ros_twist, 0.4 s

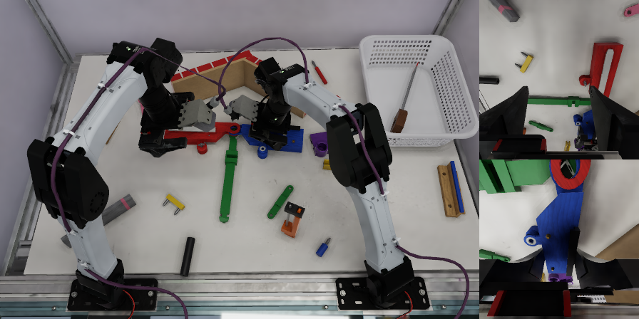R 409 -84 21, 4 25 -97, 99 -13 1, 58. L 319 188 171, -2 -16 -99, 100 -7 -1, 87. Camera -177 -14 929, 50 3 -87, 0 -100 -3

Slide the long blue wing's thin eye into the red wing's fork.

right_twist: {linear: {x: 0.006, y: -0.001, z: 0.001}, angular: {x: 0.00, y: 0.00, z: 0.00}}
right_gripper: {position: 0.017}
left_twist: {linear: {x: 0.000, y: 0.000, z: 0.000}, angular: {x: 0.00, y: 0.00, z: 0.00}}
left_gripper: {position: 0.088}
